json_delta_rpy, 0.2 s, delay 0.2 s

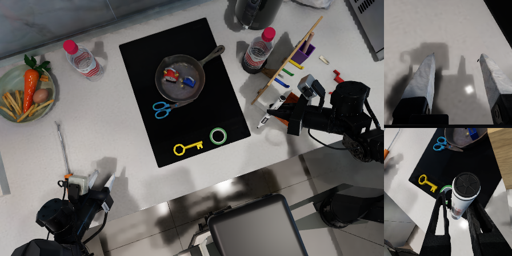R 300 -229 190, 58 67 -47, 45 -74 -50, 14. L 319 259 84, 62 -49 -61, -49 -85 18, 41. Camera 230 24 906, 15 -6 -99, -38 -93 0

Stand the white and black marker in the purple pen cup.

{"right": {"position": {"x": 6.6, "y": -27.9, "z": 6.9}, "rotation": {"roll": -4.0, "pitch": -3.0, "yaw": -0.2}, "grip": 0.00}, "left": {"position": {"x": -3.0, "y": 25.2, "z": -4.0}, "rotation": {"roll": 2.4, "pitch": 0.5, "yaw": 4.2}, "grip": 0.46}}
